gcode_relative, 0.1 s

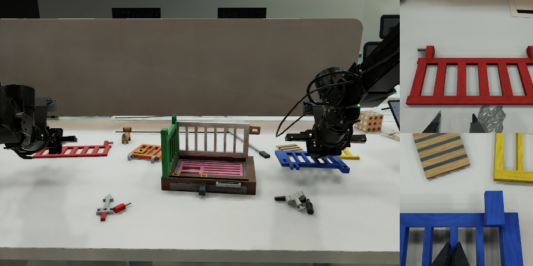R 498 -255 40, 63 0 -78, -3 -100 -3, 6. L 548 381 46, 86 6 -50, 6 -100 -1, 25. Camera -228 17 343, 95 0 -32, 0 -100 0

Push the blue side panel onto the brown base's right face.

T1 G91 G1 X-4.6 Y6.3 Z8.2 A5.8 B2.9 C-2.9 S0.0
T2 G91 G1 X0.0 Y0.0 Z0.0 A0.0 B0.0 C0.0 S25.7
